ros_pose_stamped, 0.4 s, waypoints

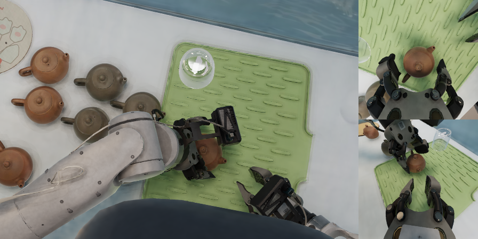R 303 -86 66, 49 79 -37, 85 -53 0, 29. L 345 4 31, 23 -45 -86, -90 -45 0, 97. Camera 179 18 1012, 22 5 -97, 22 -98 0
right_pose: {position: {x: 0.3031, y: -0.0863, z: 0.0660}, orientation: {x: -0.725, y: -0.401, z: -0.489, w: 0.271}}
right_gripper: {position: 0.0294}
left_pose: {position: {x: 0.3451, y: 0.0040, z: 0.0315}, orientation: {x: 0.820, y: -0.508, z: 0.223, w: 0.137}}
left_gripper: {position: 0.0970}

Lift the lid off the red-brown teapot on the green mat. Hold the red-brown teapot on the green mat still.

right_pose: {position: {x: 0.3029, y: -0.0865, z: 0.0658}, orientation: {x: -0.725, y: -0.401, z: -0.490, w: 0.271}}
right_gripper: {position: 0.0283}
left_pose: {position: {x: 0.3450, y: 0.0047, z: 0.0692}, orientation: {x: 0.897, y: -0.360, z: 0.240, w: 0.096}}
left_gripper: {position: 0.0981}
